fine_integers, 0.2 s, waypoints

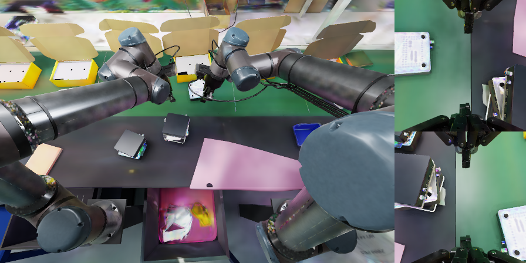R 506 -23 104, -11 31 -94, 99 -2 -13, 0. L 509 123 101, -13 -30 -95, -99 2 13, 0. Camera 72 5 750, 39 0 -92, 0 -100 0
50617,-2337,10435,-20392,-19523,-1955,40,50877,12275,10053,20033,-19970,1763,38

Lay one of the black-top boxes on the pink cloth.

47621,-1323,11520,-20381,-19521,-1931,0,48352,13409,11441,20004,-19963,1852,0
